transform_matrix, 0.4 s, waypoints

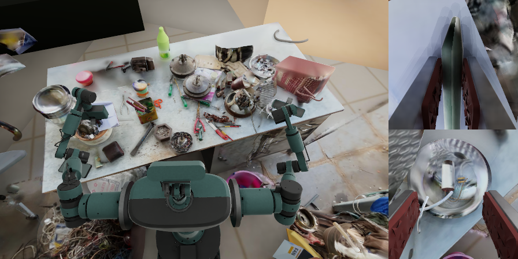R 541 -572 186, 57 -28 -77, -45 -90 -1, 39. L 519 504 102, -1 1 -100, -2 100 1, 11. Camera -138 -47 1189, 48 -1 -88, -2 -100 0
right matrix: 0.690 -0.445 0.571 0.541 -0.349 -0.895 -0.277 -0.572 0.634 -0.008 -0.773 0.186; gripper: 0.039
left matrix: -1.000 -0.021 -0.014 0.519 -0.021 1.000 0.005 0.504 0.014 0.005 -1.000 0.102; gripper: 0.011

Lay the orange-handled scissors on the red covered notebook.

right matrix: 0.692 -0.444 0.569 0.541 -0.350 -0.896 -0.274 -0.572 0.631 -0.010 -0.775 0.186; gripper: 0.038
left matrix: -1.000 -0.026 -0.009 0.519 -0.026 1.000 0.008 0.504 0.009 0.009 -1.000 0.102; gripper: 0.024
